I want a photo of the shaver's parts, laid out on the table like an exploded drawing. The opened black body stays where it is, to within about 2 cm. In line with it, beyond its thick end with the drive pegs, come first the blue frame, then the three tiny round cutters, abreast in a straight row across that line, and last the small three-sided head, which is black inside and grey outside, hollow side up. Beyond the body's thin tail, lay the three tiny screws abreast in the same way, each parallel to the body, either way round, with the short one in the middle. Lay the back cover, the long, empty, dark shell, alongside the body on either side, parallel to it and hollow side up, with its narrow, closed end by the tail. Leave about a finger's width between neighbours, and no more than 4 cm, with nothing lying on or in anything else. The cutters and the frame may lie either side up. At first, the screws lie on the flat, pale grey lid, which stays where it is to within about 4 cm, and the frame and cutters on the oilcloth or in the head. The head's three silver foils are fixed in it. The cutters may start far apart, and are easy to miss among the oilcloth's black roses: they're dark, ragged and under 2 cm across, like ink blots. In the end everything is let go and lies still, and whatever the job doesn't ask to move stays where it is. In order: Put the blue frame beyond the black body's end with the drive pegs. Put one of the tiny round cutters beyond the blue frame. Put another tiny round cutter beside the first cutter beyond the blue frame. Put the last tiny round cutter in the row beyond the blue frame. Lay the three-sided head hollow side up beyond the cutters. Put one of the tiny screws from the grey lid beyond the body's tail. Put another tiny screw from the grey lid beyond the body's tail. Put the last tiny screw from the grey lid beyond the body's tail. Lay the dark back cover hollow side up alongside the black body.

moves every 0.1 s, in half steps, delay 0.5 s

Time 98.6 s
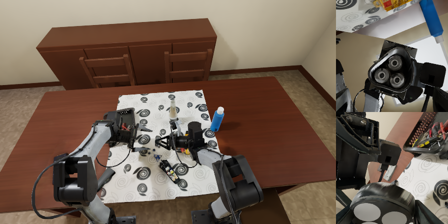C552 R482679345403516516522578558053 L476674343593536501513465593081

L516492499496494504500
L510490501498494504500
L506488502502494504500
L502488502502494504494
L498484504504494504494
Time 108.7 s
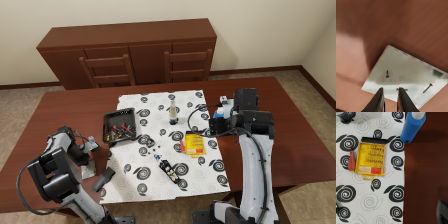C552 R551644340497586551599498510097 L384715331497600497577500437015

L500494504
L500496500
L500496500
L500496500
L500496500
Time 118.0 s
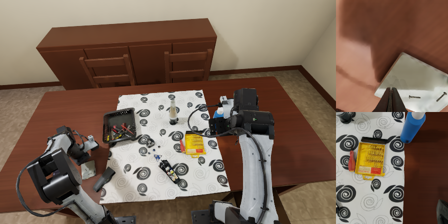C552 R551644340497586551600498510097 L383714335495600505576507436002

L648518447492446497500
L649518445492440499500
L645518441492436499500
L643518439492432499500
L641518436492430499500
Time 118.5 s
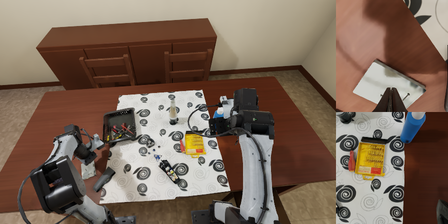C552 R551644340497586551600498510097 L397710332495600506581508442002

L639518438492428501500
L637520438490426501500
L635520438492424503500
L635520440492424503500
L637520444492424503500
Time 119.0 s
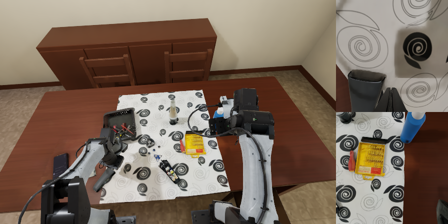C552 R551644340497586551600498510097 L435709323497600504595504468002

L640516454494424504500
L642514457494424504500
L638516456496426504500
L636518456496428504500
L615526463496438506500
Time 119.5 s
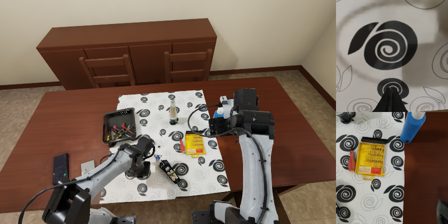C552 R551644340497586551600498510097 L464710313498600501600502497002

L595532469498444506500
L556550480497458508500
L531562486499470508500
L508566497499482508500
L498562498499490510500
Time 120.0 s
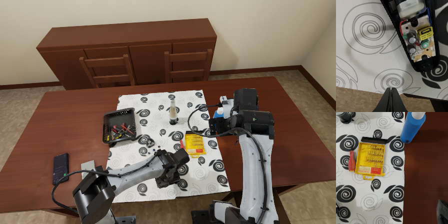C552 R551644340497586551600498510097 L500709303501600498593499536002

L486554495497496512500
L479552490497498514500
L477548490497500514500
L477546490497500514500
L479544490497500514500
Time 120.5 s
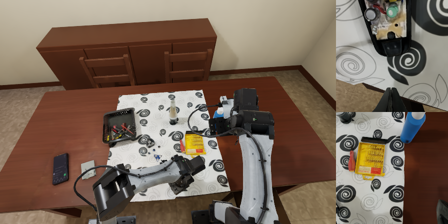C552 R551644340497586551600498510097 L510715301504600498585498552002

L479546490497500514500
L479544490497502512500
L477544490497502514500
L477542490497502514500
L479540490497502514500
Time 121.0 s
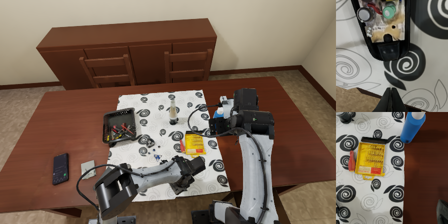C552 R551644340497586551600498510097 L510717301503600498585498553002

L479540490497502514500
L479540490497502512500
L481532493499502510500
L488516497502500506500
L496506502
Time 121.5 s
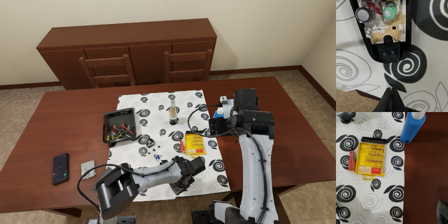C552 R551644340497586551600498510097 L510718301503600498585498553002

L498502504
L498502504
hold
hold
hold
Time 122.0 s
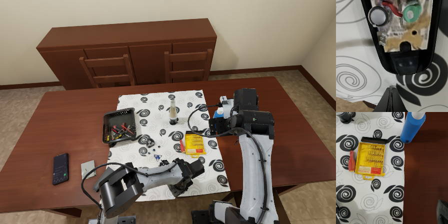C552 R551644340497586551600498510097 L508722299499600496585503553002

hold
L500500500498500500514
L500500500498500500514
L500500500500500500508
hold
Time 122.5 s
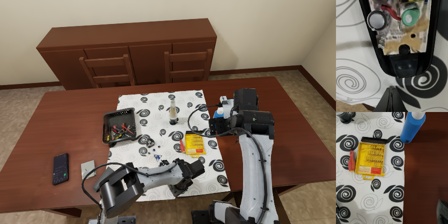C552 R551644340497586551600498510097 L508722300498600497585503553002

hold
hold
L506476502500500496500
L512452507502500494500
L509428509503500492500
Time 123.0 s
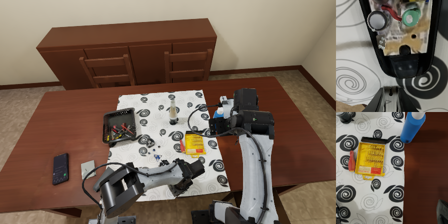C552 R551644340497586551600498510097 L508723300498600497585504553014

L513406513505500486500
L485414517507498484500
L456434521507498486500
L404464527502496494500
L366490528500496500500
L347498531498498500500
L345496530500500498500
L349490535502502496500
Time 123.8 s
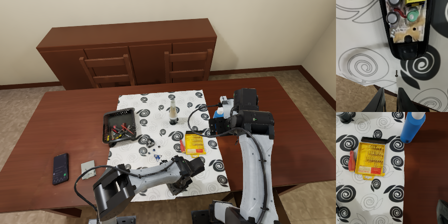C552 R551644340497586551600498510097 L505713300498600498585503553014

L351488533502506494500
L349488533504508496500
L347490531504510496500
L347490531504512496500
L345492528502514498500
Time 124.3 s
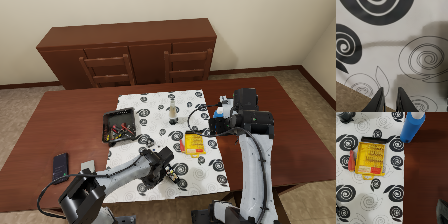C552 R551644340497586551600498510097 L472713306497600495578506562014

L346492526502516498500
L347492529502516498500
L347490537504516498500
L344486544506516500500
L344486544508516501500
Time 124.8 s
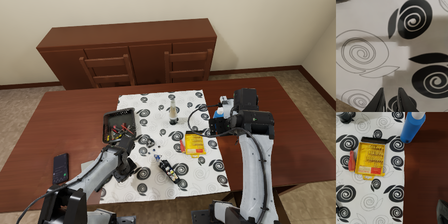C552 R551644340497586551600498510097 L438712314499600496572503569014

L346488545508514501500
L369494538508512503500
L389498534506512502500
L428496525506510502500
L450492520506508502500
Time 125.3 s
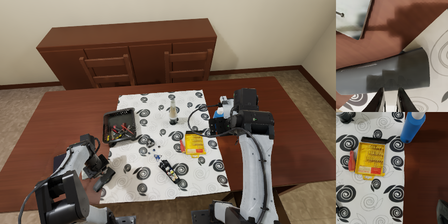C552 R551644340497586551600498510097 L409713317502600493570504572014

L471488516506506504500
L479486514506504504500
L483486511506502504500
L483486511506502504500
L483486511506502504500
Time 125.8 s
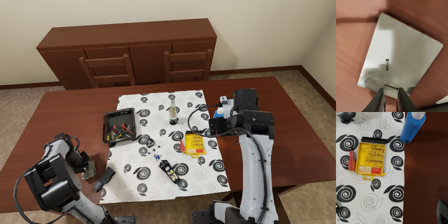C552 R551644340497586551600498510097 L388715322503600494571502570014

L483486511506502504500
L485488509506502502500
L489492507
L496494504
L500496504
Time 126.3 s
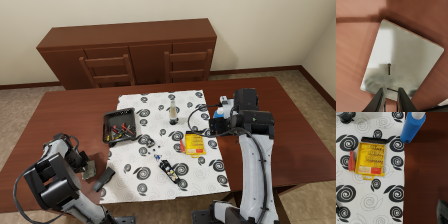C552 R551644340497586551600498510097 L386715323502600494573502569014

hold
hold
L502504500
L504510496
L506524494
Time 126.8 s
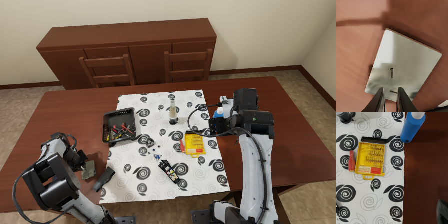C552 R551644340497586551600498510097 L384714324501600496573502568014

L511540489
L513546485494498496500
L511548487492498493500
L513542485492498493500
L515534483492498493500
L515526481492498493500
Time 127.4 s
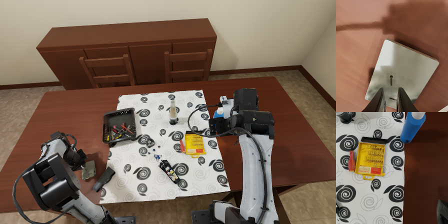C552 R551644340497586551600498510097 L383715326498600500573501568014

L515522483492498493500
L515522481492498493500
L515520483492498493500
L515520483492498493500
L513516485494498496500
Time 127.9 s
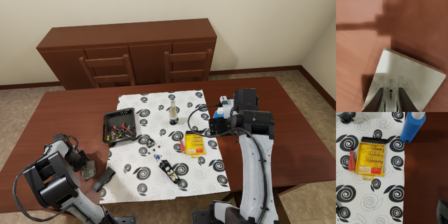C552 R551644340497586551600498510097 L382719327498600500573501568014

L509510489
L504504494
hold
hold
L502500498500500500495
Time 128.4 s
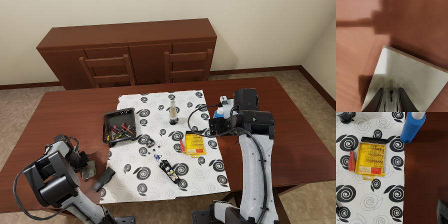C552 R551644340497586551600498510097 L384721325500600497573502568014

L502500498500500500495
L502500498500500500494
L502500498500500500495
L502500498500500500495
hold
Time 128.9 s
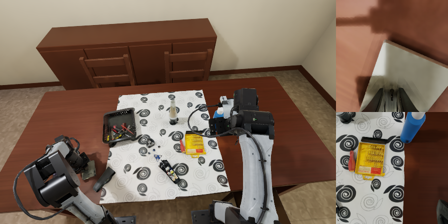C552 R551644340497586551600498510097 L384721324501600497573502568013

hold
hold
hold
L498484504504502502505
L495468508510502507500
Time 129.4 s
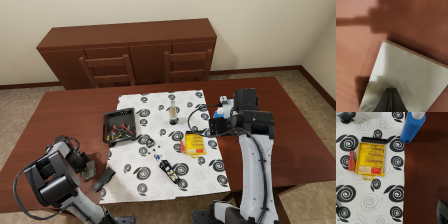C552 R551644340497586551600498510097 L384722325501600497573501569002

L493460510511500509500
L489454513513500511500
L489460515511500509500
L491470511508500507500
L493478510506502504500
L493478510506502504500
L493478510506500504500
L493478510506500504500
L493478510506500504500
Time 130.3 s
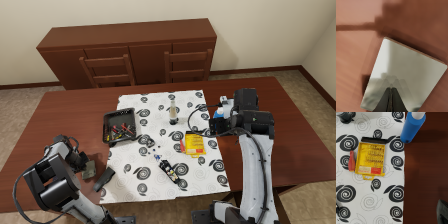C552 R551644340497586551600498510097 L384718325498600500573501569002

L493482510506500504500
L493488510
L495492508
L496494506
L498496504
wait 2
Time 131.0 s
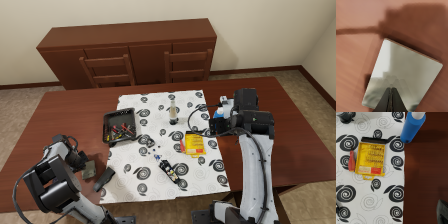C552 R551644340497586551600498510097 L384717325497600502573501569002

hold
L498486504
L496474506
L510464503
L526460498502502502500
L565474487500504500500
L598490483
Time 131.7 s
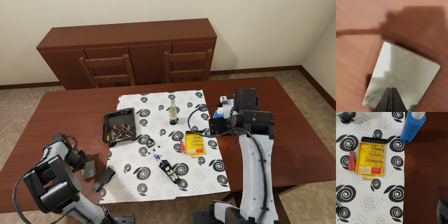C552 R551644340497586551600498510097 L383715326497600503573501569002

L637510468494506498500
L655518460490504495500
L664518456490502495500
L662518454490498497500
L658520452490494497500
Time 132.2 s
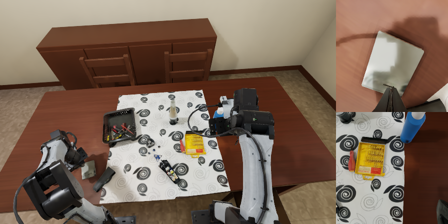C552 R551644340497586551600498510097 L391707326495600506574500567002

L654520451490492499500
L652520451490490499500
L650520451490488501500
L648520451488486503500
L646520453488486503500
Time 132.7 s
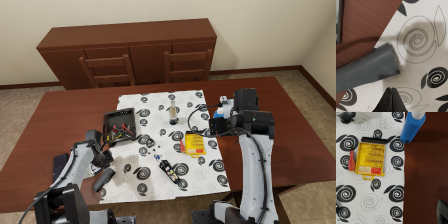C552 R551644340497586551600498510097 L426706321498600506582498558002

L647518465492486505500
L651514469494486504500
L651514469494488504500
L651516467494490504500
L645518467494490506500
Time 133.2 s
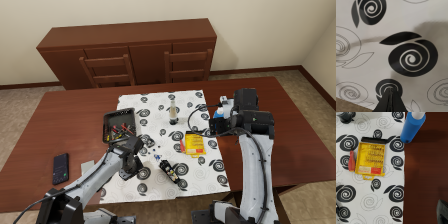C552 R551644340497586551600498510097 L461707312500600502585499552002

L639520466494492506500
L608536472494492506500
L584550478494494506500
L543568485494494506500
L521576488494496506500
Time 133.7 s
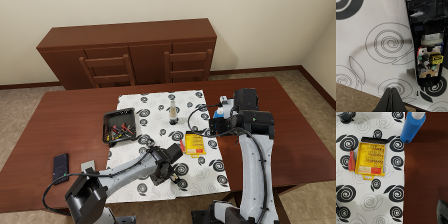C552 R551644340497586551600498510097 L492706308501600501586499551002

L503572488496498506500
L489574483493500512500
L481566481491502513500
L481556483493502512500
L483548483493502512500
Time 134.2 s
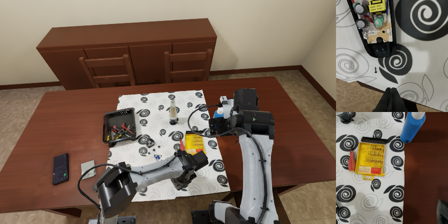C552 R551644340497586551600498510097 L512711305501600500585499552002

L483544483493500512500
L483544483493502512500
L483544483493502510500
L483544485493502510500
L481544483493502512500
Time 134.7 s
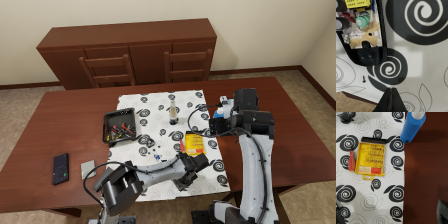C552 R551644340497586551600498510097 L514716305502600500585498553002

L483542483493502512500
L483542483493502512500
L483542485493502512500
L483540485493502512500
L485532485495500510500
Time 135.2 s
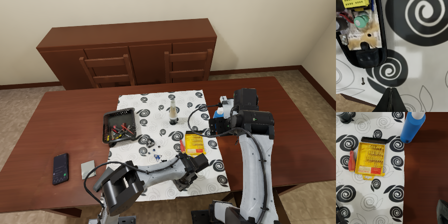C552 R551644340497586551600498510097 L514717305503600500585498553002

L493518489
L498506496
hold
hold
hold
L498502500500500500514
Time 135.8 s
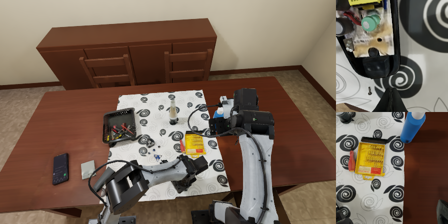C552 R551644340497586551600498510097 L512722303498600497585504553002

L498500502500500500513
L500500502500500500508
hold
hold
hold
L508476505502500496500
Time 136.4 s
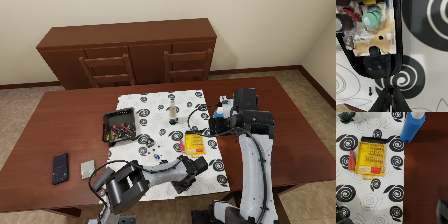C552 R551644340497586551600498510097 L512722303497600497585504553014

L514452507502500494500
L511422511505498492500
L511398513507498488500
L483402515507488486500
L457412517507480486500
L408444521505466490500
L368478522500456498500
L348494523500448500500
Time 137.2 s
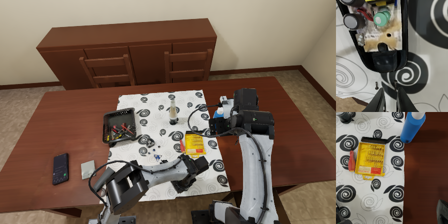C552 R551644340497586551600498510097 L510718302494600495585507553014

L348496523500446498500
L350490525502446496500
L350486527504446496500
L352486525506448496500
L348488523506450496500
